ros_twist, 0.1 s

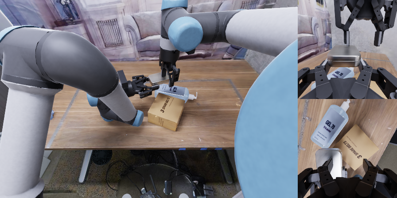R 507 -63 237, 0 0 -100, -94 -34 0, 68. L 535 -5 194, 33 -94 -1, -94 -33 0, 60. Camera 23 14 633, 68 1 -73, -1 -100 -2

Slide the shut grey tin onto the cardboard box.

right_twist: {linear: {x: 0.010, y: 0.006, z: 0.018}, angular: {x: 0.00, y: 0.00, z: 0.00}}
right_gripper: {position: 0.081}
left_twist: {linear: {x: 0.000, y: 0.000, z: 0.000}, angular: {x: 0.00, y: 0.00, z: 0.00}}
left_gripper: {position: 0.020}
